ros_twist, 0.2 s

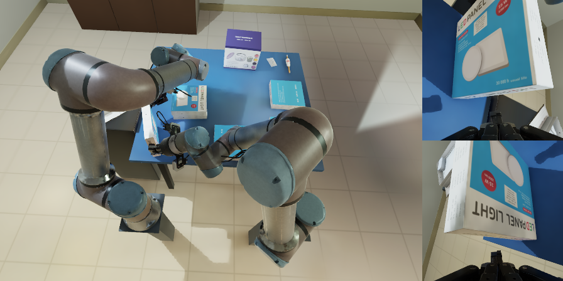R 232 277 112, 14 67 -73, 20 -74 -64, 0. L 473 342 112, -46 52 -72, -20 73 65, 0. Camera -189 28 986, 49 1 -87, 5 -100 2

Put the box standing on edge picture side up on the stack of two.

right_twist: {linear: {x: 0.014, y: 0.005, z: -0.016}, angular: {x: 0.00, y: 0.00, z: 0.00}}
right_gripper: {position: 0.000}
left_twist: {linear: {x: -0.013, y: -0.005, z: -0.015}, angular: {x: 0.00, y: 0.00, z: 0.00}}
left_gripper: {position: 0.000}
